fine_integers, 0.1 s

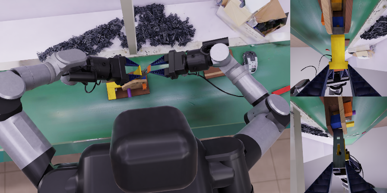R 385 -75 222, 7 88 -47, -99 13 9, 30. L 383 -14 219, 5 -76 -64, 100 6 1, 44. Camera 82 -11 1159, 20 -2 -98, -11 -99 0
38529,-7471,22156,-14153,16965,9469,2972,38323,-1443,21887,16450,17387,-7591,4380

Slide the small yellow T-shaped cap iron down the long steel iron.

38692,-7490,21709,-15140,16037,9670,0,38321,-1435,21878,16430,17394,-7593,0
